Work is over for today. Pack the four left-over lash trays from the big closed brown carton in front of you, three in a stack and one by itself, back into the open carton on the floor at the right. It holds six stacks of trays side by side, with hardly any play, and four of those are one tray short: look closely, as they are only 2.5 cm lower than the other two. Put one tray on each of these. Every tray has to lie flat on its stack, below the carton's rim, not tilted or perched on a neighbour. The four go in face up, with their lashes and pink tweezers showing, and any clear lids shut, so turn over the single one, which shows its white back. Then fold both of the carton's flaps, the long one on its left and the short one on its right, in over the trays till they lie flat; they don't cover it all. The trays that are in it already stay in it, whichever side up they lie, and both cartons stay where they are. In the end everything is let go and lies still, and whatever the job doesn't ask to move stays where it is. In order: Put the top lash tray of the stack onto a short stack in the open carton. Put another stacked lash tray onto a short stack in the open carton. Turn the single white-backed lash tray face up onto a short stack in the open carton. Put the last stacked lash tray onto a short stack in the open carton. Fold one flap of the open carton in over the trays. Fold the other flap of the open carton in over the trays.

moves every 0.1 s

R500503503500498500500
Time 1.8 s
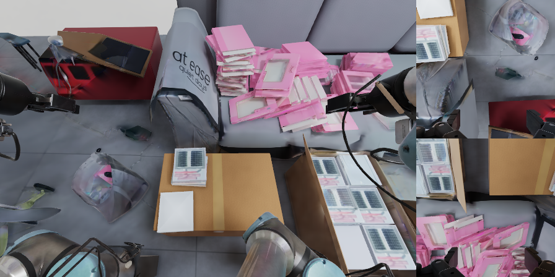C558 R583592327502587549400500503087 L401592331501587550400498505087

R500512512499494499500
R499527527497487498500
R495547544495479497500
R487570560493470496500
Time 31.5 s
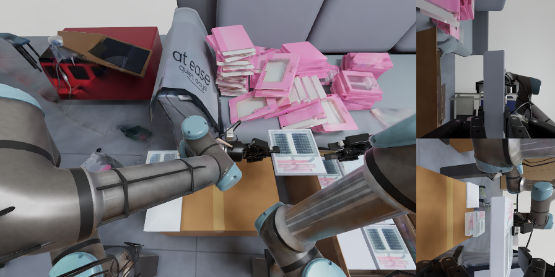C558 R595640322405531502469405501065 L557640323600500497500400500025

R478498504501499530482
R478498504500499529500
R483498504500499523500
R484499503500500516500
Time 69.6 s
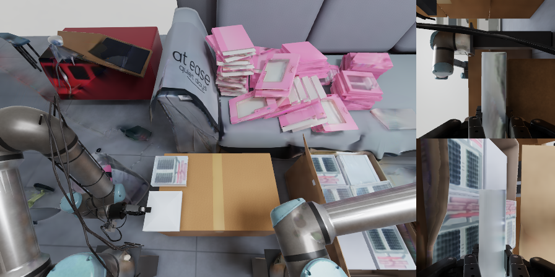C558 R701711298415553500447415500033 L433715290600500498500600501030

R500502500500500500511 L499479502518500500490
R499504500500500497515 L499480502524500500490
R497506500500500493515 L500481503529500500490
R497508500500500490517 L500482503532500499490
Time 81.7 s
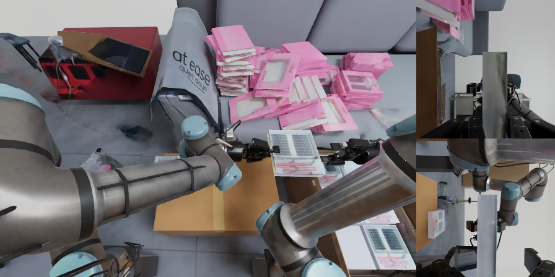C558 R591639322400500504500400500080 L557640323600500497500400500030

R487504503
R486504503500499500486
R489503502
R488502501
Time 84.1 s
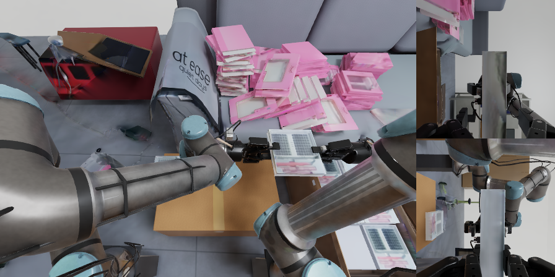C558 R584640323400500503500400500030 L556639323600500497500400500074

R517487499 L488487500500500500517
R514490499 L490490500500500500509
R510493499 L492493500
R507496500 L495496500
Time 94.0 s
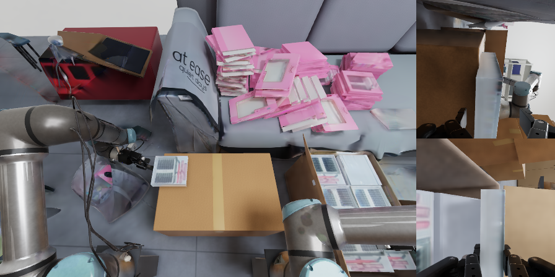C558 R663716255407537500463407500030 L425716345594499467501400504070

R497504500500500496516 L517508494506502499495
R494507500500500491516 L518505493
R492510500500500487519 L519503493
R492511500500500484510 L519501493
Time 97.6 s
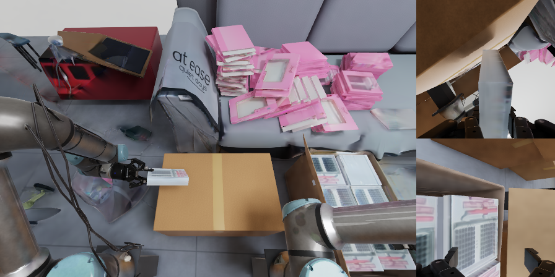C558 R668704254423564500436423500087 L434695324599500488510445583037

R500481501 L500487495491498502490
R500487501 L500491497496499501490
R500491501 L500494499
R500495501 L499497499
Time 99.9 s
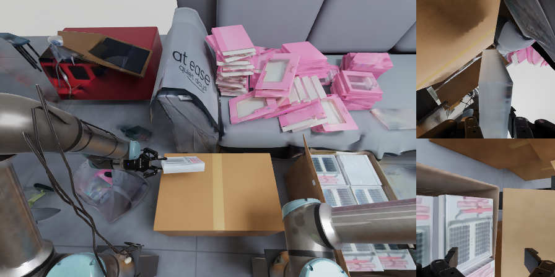C558 R668700255423564500436423500087 L453685335600500495504439579037

L605461541521491499490
L613458536523491500490
L619456529524490500490
L593466519519492500490
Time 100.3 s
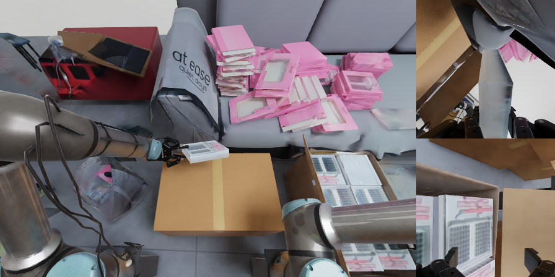C558 R668700255423564500436423500087 L479676345600500503498425566037

L595465512519492501490
L598463505520492501490
L606459498522491502490
L612456490524490503490
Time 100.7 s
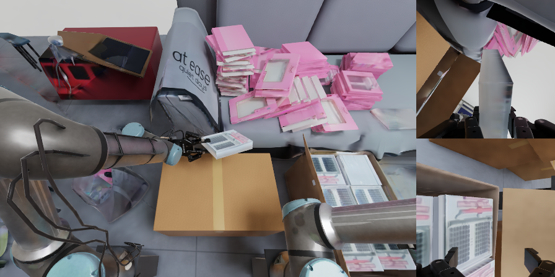C558 R668700255423564500436423500087 L503667347600499509495415553037

L612455481525489504490
L608455472526489504490
L601456465525489505490
L592457459525490505490
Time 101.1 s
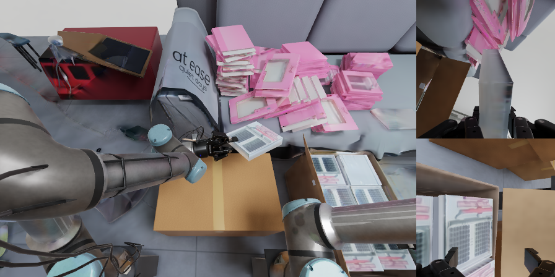C558 R668700255423564500436423500087 L529656342598500518494406533037

L582459455523490505490
L571462452522491505490
L560465452520492505490
L550469453518492505490
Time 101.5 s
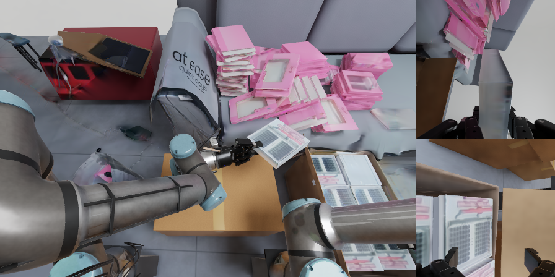C558 R668700255423564500436423500087 L547647331597500526496401515037

L540473457516493505490
L531478462513494504490
L523482469510495503490
L516487477507497502490
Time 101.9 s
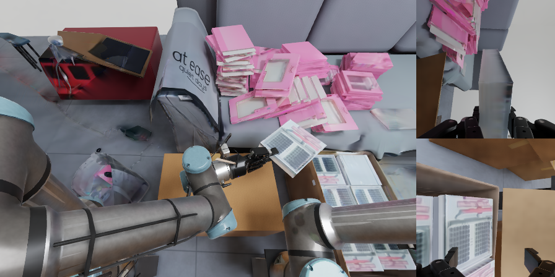C558 R668700255423564500436423500087 L556642322595500531499400503037

L509492485505498502490
L505495491503499501490
L502498495
L501499498
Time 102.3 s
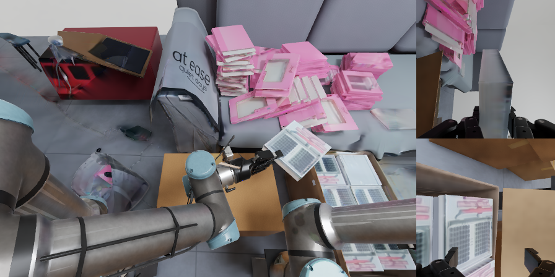C558 R668700255423564500436423500087 L558640319595500532500400500037

hold
R492495504501502501500
R469478514504507505500
R435454531508514512500
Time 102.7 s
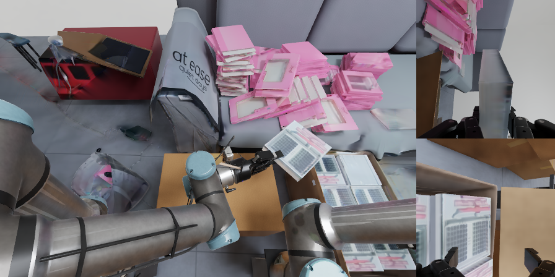C558 R665698256422563502437422500087 L558640319595500532500400500037

R398426551513522519500
R410434546511520517500
R387416561514526522500
R415436548510520517500
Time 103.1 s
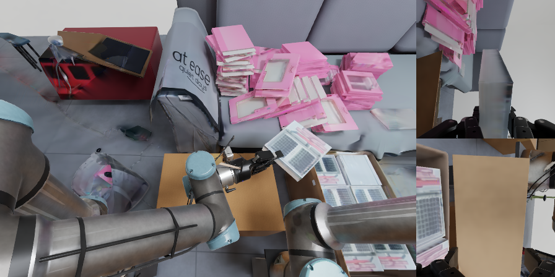C558 R643682267416550522449414502087 L558640319595500532500400500037

R395420563512527522500
R420438549509521517500
R402424565510528522500
R426442550508522517500
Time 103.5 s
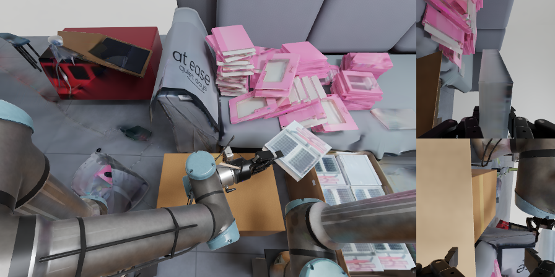C558 R620664280416533542464407502087 L558640319595500532500400500037

R412433564509528522500
R409431571509532526500
R427445558507527521500
R430449560506528522500
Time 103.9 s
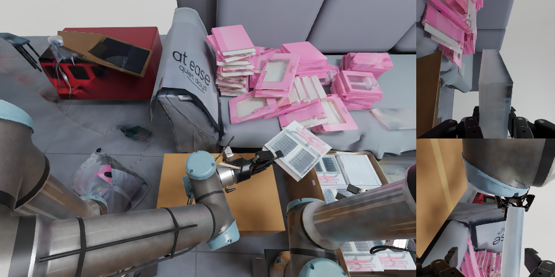C558 R600649295424514563483402502087 L558640319595500532500400500037

R441460553504526520500
R454469544503521517500
R468480531502515513500
R482489519501509508500
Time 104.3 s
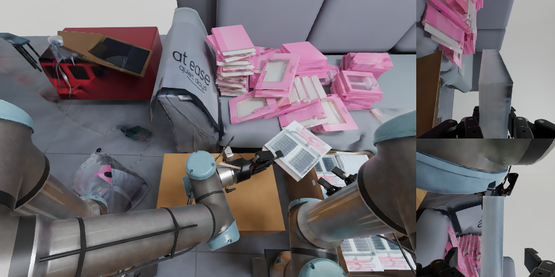C558 R588641306435502576497400501087 L558640319595500532500400500037

R491494510501505505500
R496497505501503502500
R498499502
hold
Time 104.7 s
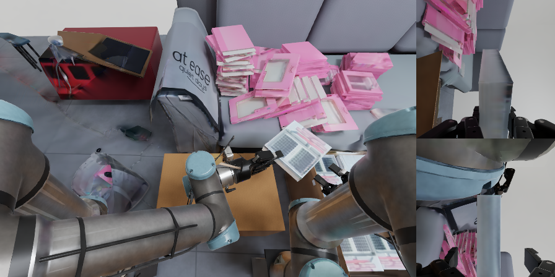C558 R586640308437500578500400500087 L558640319595500532500400500037

hold
hold
hold
hold
hold
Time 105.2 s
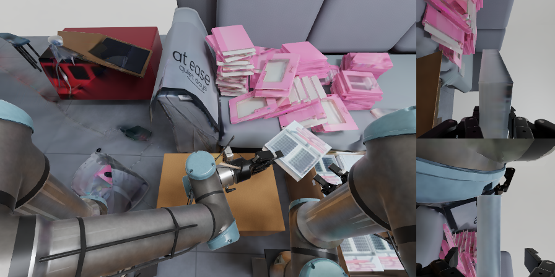C558 R586640308438500578500400499087 L558640319595500532500400500037

R502500504499499500479 L504500500
R503501508499499500479 L507500499
R504502512499499500479 L511500499
R504502514 L514500499
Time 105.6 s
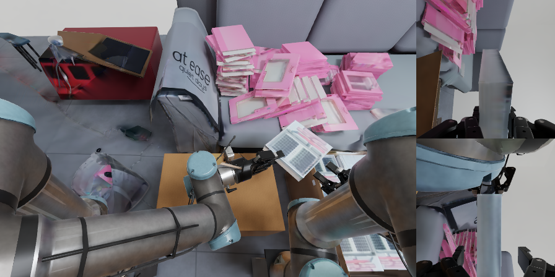C558 R587640310437500578500400500070 L559640319595500532500400500037

R501502515500499500493 L512500499
R498501515 L509500499
R497501512 L505500499
R495501511 L503500499
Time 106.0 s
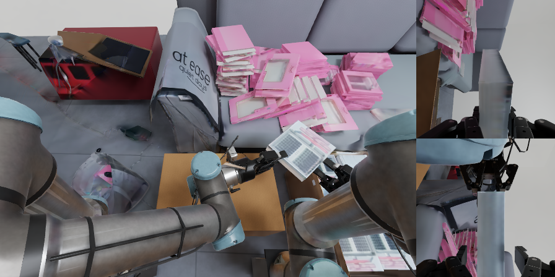C558 R586640313437500578500400500066 L561640319595500532500400500037

R494501510
R493500510
R494500507
R495500505
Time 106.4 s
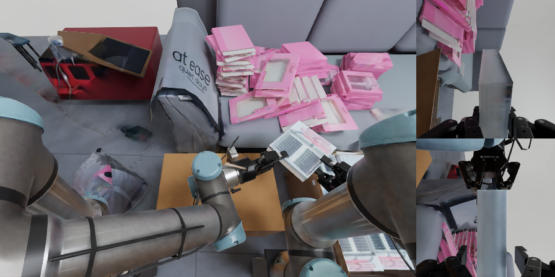C558 R585640315437500578500400500066 L562640319595500532500400500037

R497500503
R498500502500500500460
R499500501500500500460
R499500501500500500460
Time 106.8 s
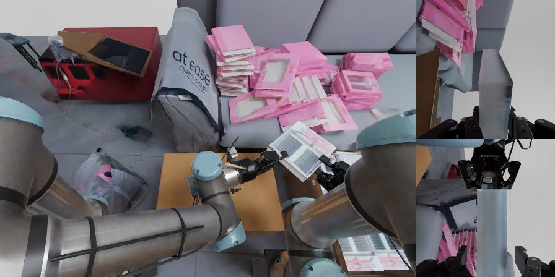C558 R585640316437500578500400500059 L562640319595500532500400500037

hold
R499500500500500500460
R499500500500500500463
R500500500500500500462 L500500500500500500540
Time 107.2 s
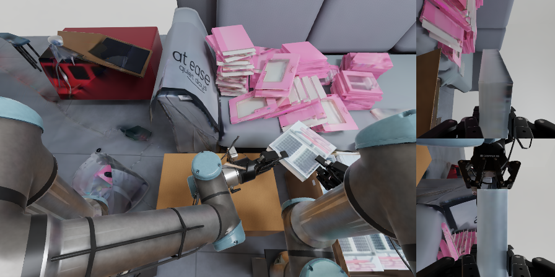C558 R584640316437500578500400500037 L561640319595500532500400500037

R500500500500500500462 L500499500500500500540
L500499500500500500540
L500499500500500500540
R505496499 L495496499500500500540
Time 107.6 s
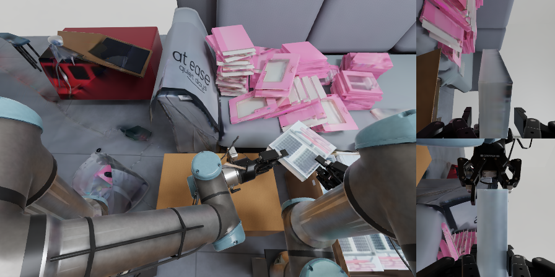C558 R584640316437500578500400500037 L561640319595500532500400500067

R510493499 L490493497500500500527
R514490499 L486491496500500500512
R517488498 L483490495500500500510
R514490499 L486492496
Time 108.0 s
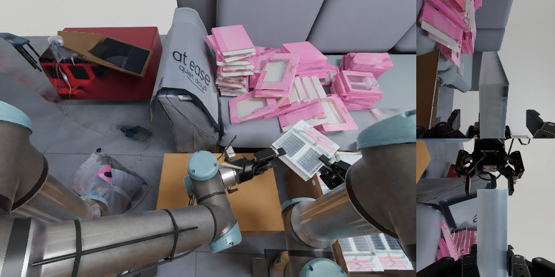C558 R587638316437500578500400500037 L559638318595500532500400500086

R510493499 L490494497
R507496499 L494497498
R504498499 L497499499
R503499499
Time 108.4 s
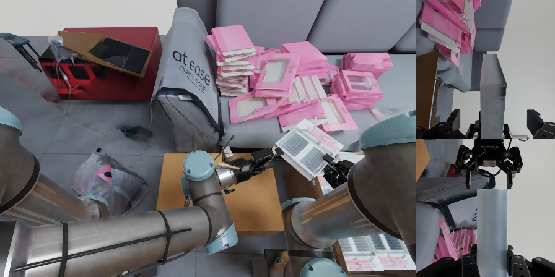C558 R589637315437500578500400500037 L557637317595500532500400500087

R502499500
hold
hold
R502500499500499500490
R509500495500497498490
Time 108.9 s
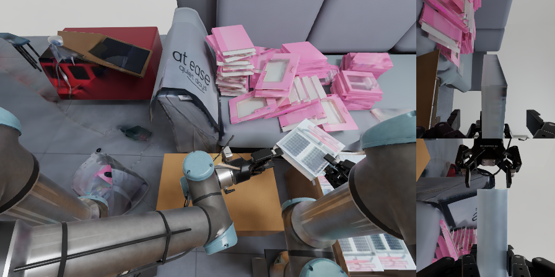C558 R590637315437500577500400500037 L557637317595500532500400500087

R521501490500494497490
R536502482499490494490
R553505474499487491490
R570510466499483489490
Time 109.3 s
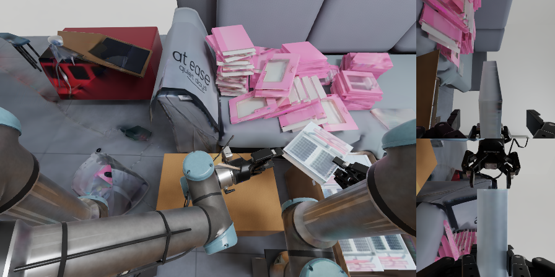C558 R597637312432503573496400500037 L557637317595500532500400500087

R586517458498480487490
R600527450497477485490
R612538444496475484490
R589533455496480487490
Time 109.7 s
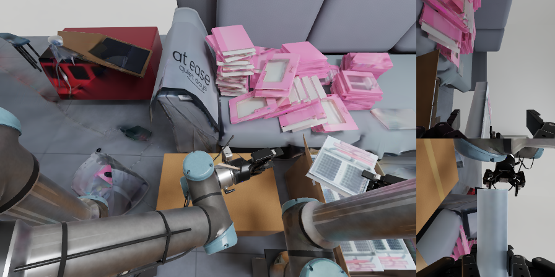C558 R620642301421513560484401500037 L557637317595500532500400500087

R595542451496479486490
R602551447495478485490
R582543457496482488490
R593553451494480487490
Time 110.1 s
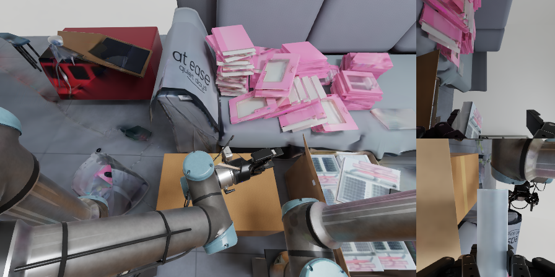C558 R642652289414524545473404500037 L557637317595500532500400500087

R600562446493479486490
R580552456494483489490
R588561451493482488490
R592567448492481488490
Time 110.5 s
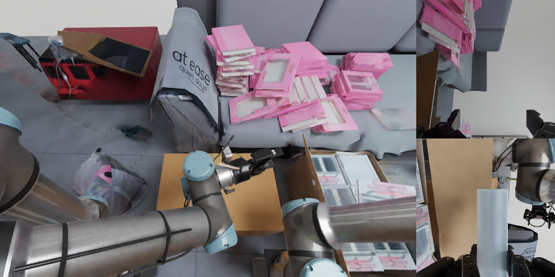C558 R664666277411535530463407500037 L557637317595500532500400500087

R598575445491480487490
R577561456493484489490
R575561457492485489490
R569558460493486490490
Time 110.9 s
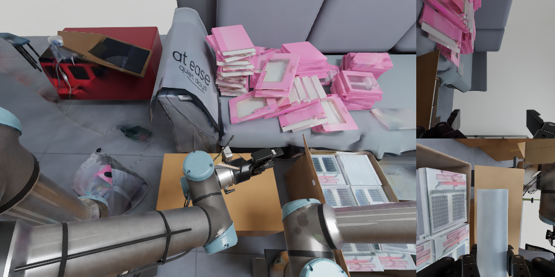C558 R684681266412545514455411500037 L557637317595500532500400500087

R565556462493487491490
R557551466493488492490
R543539474495491494490
R528526483496494496490
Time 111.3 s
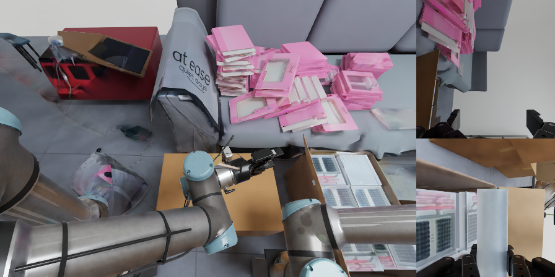C558 R698693257414551503449414500037 L557637317595500532500400500087

R516516491498496498490
R508509496
R504505498
R501502500
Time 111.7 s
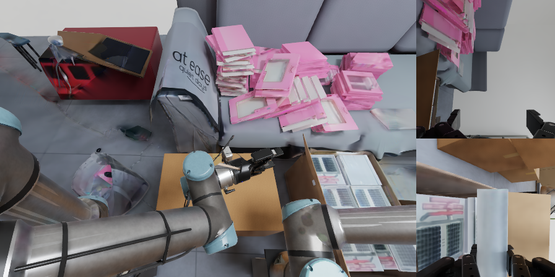C558 R701696255415552500448415500037 L557637317595500532500400500087

R500501500
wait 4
R499506499
R499511498
R499517497 L494499500
R499521497 L489498500
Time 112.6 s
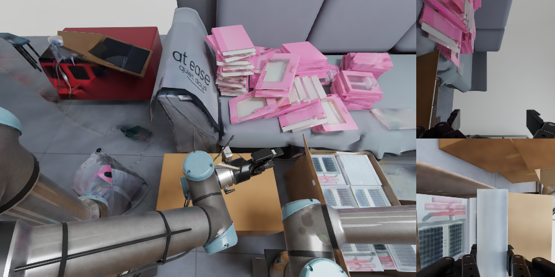C558 R701698255415553500447415500037 L556637317595500532500400500087

R500523497 L483497499
R500524497 L479497500
R500524498 L477497499
R500525499 L476497500
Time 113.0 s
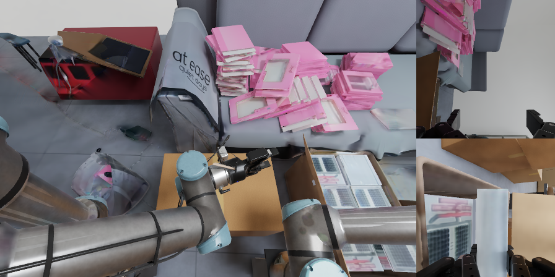C558 R701704255415553500447415500037 L552636317595500532500400500087

R500523499 L476497500
R500521499 L476497500
R500518499 L476497500
R500515499 L476497499
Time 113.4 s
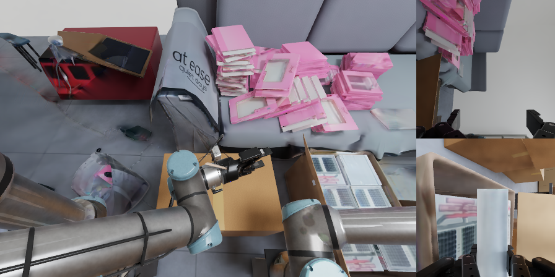C558 R701709255415553500447415500037 L547635317595500532500400500087

R500511499 L475497499
R500507499 L475497499
R500504499500500500514 L475497499
R500502499500500500511 L475497500
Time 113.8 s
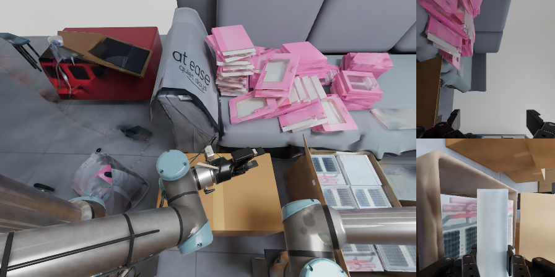C558 R701711255415553500447415500037 L541634317595500532500400500087

R498503499500500496515 L476497500
R496505499500501493515 L476497500
R495506499500501489516 L476496500
R495505499500500487507 L476496499
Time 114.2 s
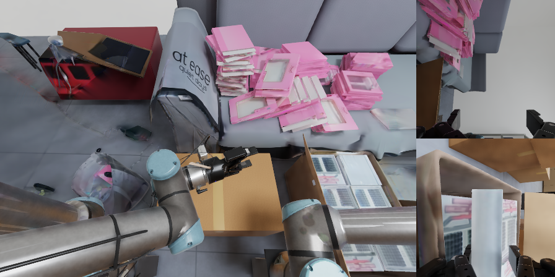C558 R700713254417556500444417500052 L535633317595500532500400500087

R495505500500500486508 L475497499
R495505501500500485508 L475497499
R496505501500500486509 L475497499
R497505501500500486508 L476497500
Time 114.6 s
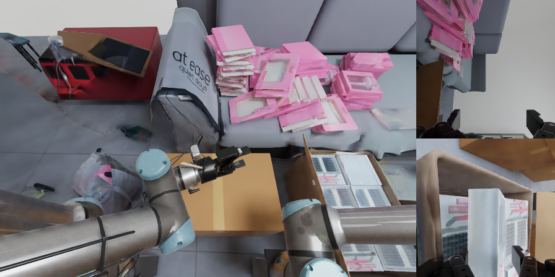C558 R698715254424565500435424500059 L530632316595500532500400500087

R501503501500500489505 L476497500
R504502500500500492500 L476497500
R508500500500500495500 L476497500
R511499500500500497500 L475497499
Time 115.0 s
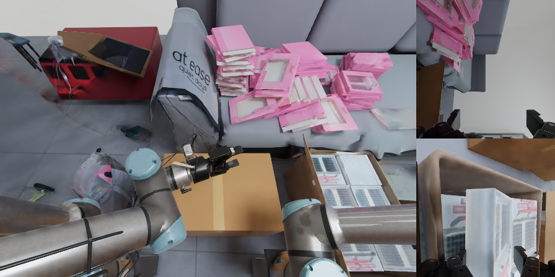C558 R699716254429571500429429500064 L524631316595500532500400500087

R513498500 L475497499
R515497500 L475497499
R514498501 L476497499
R514498501 L476497499
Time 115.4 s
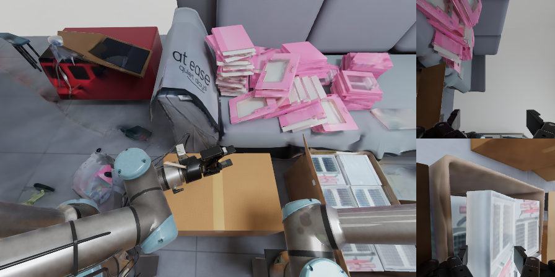C558 R702716254430572500428430500064 L519631316595500532500400500087

R514499501 L476497499
R514499501 L476497500
R511499501 L476497500
R508499501 L476497500
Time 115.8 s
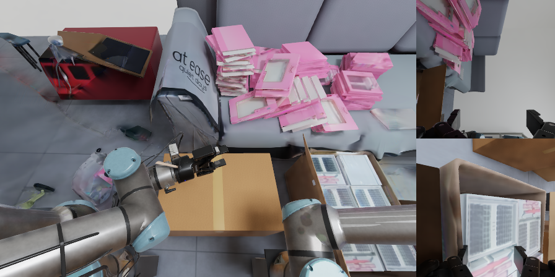C558 R705716254430572500428430500064 L513630316595500532500400500087

R506493502 L475498499
R506487502 L475498499
R506482502500501500460 L476498499
R505480501500501500460 L476497499
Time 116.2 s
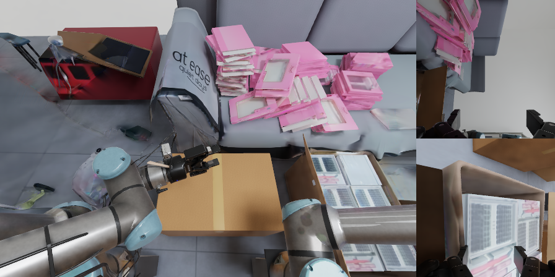C558 R706714254430571500429430500064 L507629316595500532500400500087

R504482501500500499460 L481498499
R503482501 L483498499
R502484500500500499460 L484498500
R502485500500500500466 L485499500
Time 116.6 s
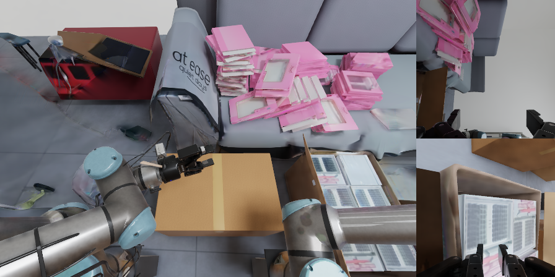C558 R707710254430572500428430500024 L503628316595500532500400500087

R501485501500500500476 L485499500
R501486501500500500476 L485499500
R501487501500500500488 L486499499
R500488501 L487499499
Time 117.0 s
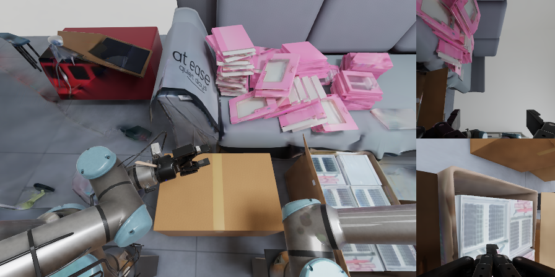C558 R707708254430571500429430500000 L500628316595500532500400500087

R500490501 L490499499
R500491500 L491500500
R500491500 L492500500
R500491500 L492500500
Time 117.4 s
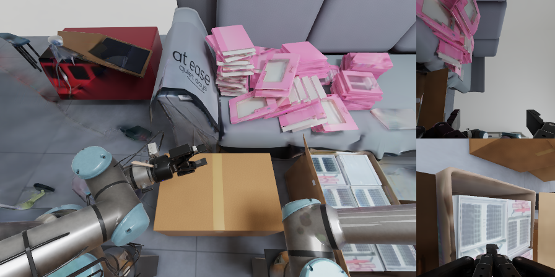C558 R707706254430571500429430500000 L498627316595500532500400500087

R500492500 L492500500
R500492500 L493500500
R500492501 L493500499
R501493501 L494500499
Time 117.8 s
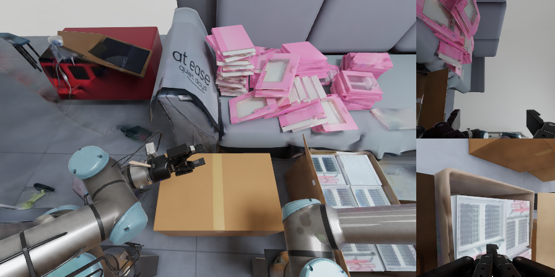C558 R707705254430571500429430500000 L496627316595500532500400500087

R501494501 L495500499
R501490500 L496495500
R500486500 L497490500
R500486500 L498491500
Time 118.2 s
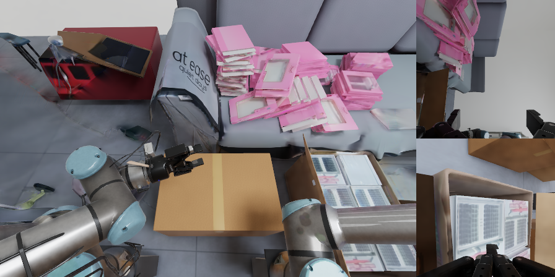C558 R707703254430571500429430500000 L495626315595500532500400500087

R500488500 L499491500
R500492501 L500495500
R500494501 L500497500
R500496501
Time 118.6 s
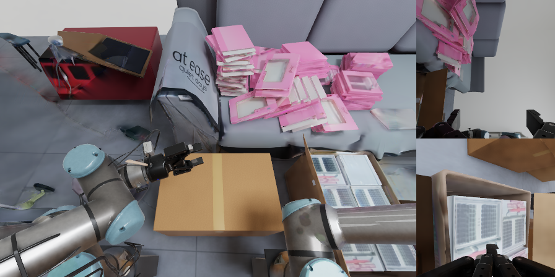C558 R707702254430571500429430500000 L495625315595500532500400500087

R500497500
R500498500
hold
hold
